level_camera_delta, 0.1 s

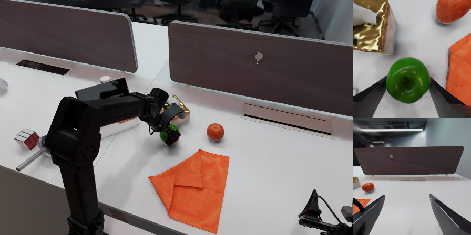R 396 517 208, 28 -3 96, 96 -1 -28, 88. L -33 644 519, 33 91 24, 62 -1 -78, 81. Camera 697, 0 73 69, 100 0 0

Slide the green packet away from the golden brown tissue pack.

R500500500 L534499502499513500486
